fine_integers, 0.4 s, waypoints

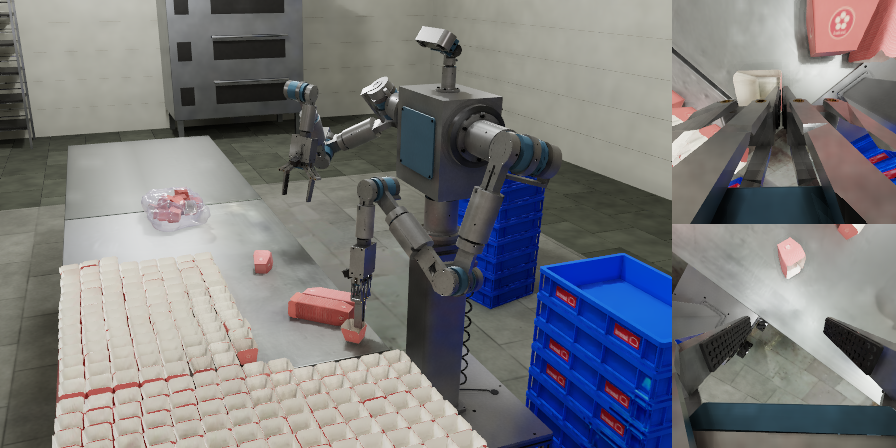R 328 -406 204, 19 5 -98, 60 -80 7, 92. L 340 199 47, 9 9 -99, -70 -70 -12, 2. Camera 947 1675 906, -32 -88 -34, -94 34 0
32797,-40604,20449,29526,9896,3022,9214,34017,19883,4699,-27929,11588,-674,183

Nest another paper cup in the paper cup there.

32801,-40604,20455,29527,9895,3026,9214,33914,19925,4411,-27920,11575,-623,2374
